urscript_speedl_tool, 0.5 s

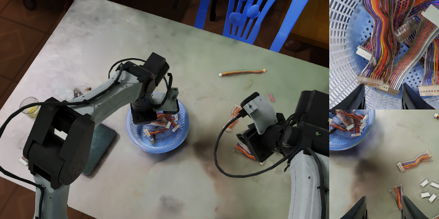R 197 685 253, -36 82 44, 79 2 61, 36. L -58 837 363, 2 100 5, 16 5 -99, 38. Camera 872, 0 91 42, 100 0 0

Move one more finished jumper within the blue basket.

speedl(in_tool([0.000, 0.000, 0.000, 0.00, 0.00, 0.00]), a=5) # right
rq_move(162) # right
speedl(in_tool([-0.002, 0.044, -0.046, 0.02, 0.09, -0.71]), a=5) # left
rq_move(174) # left
